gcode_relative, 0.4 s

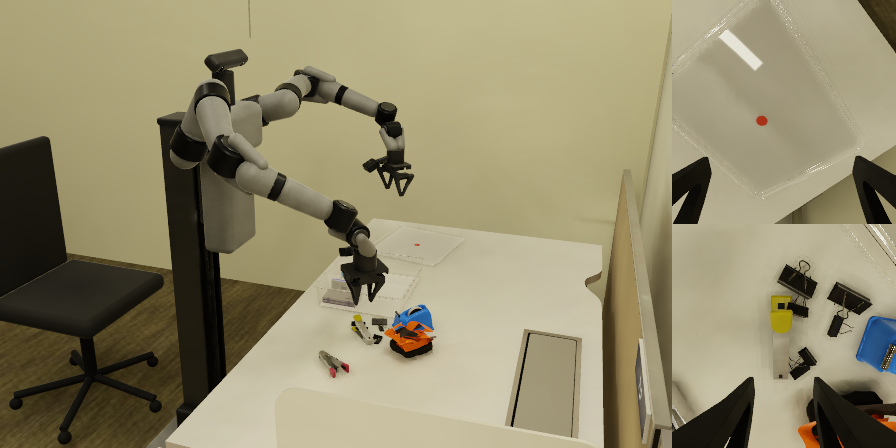R 465 -204 103, -5 8 -99, 71 70 2, 37. L 362 413 196, 0 0 -100, -71 70 0, 89. Camera 943 -1638 850, -34 88 -34, 93 36 0

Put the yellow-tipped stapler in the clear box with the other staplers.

T1 G91 G1 X1.2 Y-2.5 Z-14.9 A0.1 B0.7 C-1.3 S36.8
